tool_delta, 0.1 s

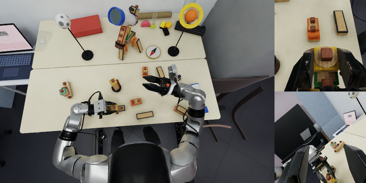R 33 440 163, -96 -16 22, 8 60 80, 48. L -114 609 83, 85 50 14, 16 1 -99, 31. Camera 703, 0 96 27, 100 0 0

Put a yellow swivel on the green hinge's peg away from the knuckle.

R500500500500500500499 L500500500500500500491
